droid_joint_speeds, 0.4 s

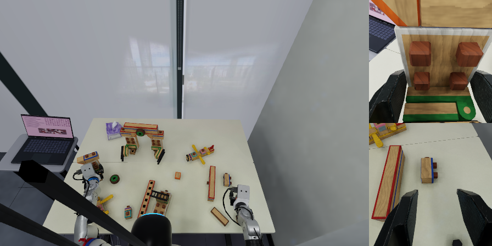R joints 33 -77 -44 -16 92 37 -10, 270 -348 151, 82 -12 -56, -15 -99 -1, 41. L joints -46 63 -20 32 -69 22 18, 428 382 129, 87 37 -33, 41 -91 3, 64. Camera -62 -68 1000, 68 -4 -73, -3 -100 2

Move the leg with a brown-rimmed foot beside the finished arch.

[0.00, 0.00, 0.00, 0.00, 0.00, 0.00, 0.00, 0.50, 0.06, -0.11, -0.02, 0.23, 0.09, -0.22, -0.06, 0.72]
